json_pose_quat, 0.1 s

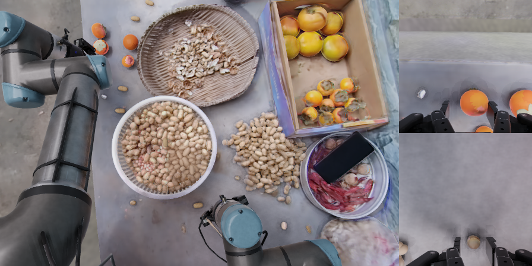R 234 -69 29, 0 0 -100, -31 95 0, 38. L 688 240 31, 0 -41 -91, 100 -1 0, 55. Camera 354 39 884, 13 -9 -99, -13 -99 7
{"right": {"position": [0.234, -0.069, 0.029], "rotation": [0.000, 0.157, -0.988, 0.000], "gripper": 0.038}, "left": {"position": [0.688, 0.240, 0.031], "rotation": [0.146, 0.694, 0.689, -0.148], "gripper": 0.055}}

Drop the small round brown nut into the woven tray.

{"right": {"position": [0.233, -0.069, 0.020], "rotation": [0.001, 0.157, -0.988, 0.000]}, "left": {"position": [0.689, 0.240, 0.032], "gripper": 0.056}}
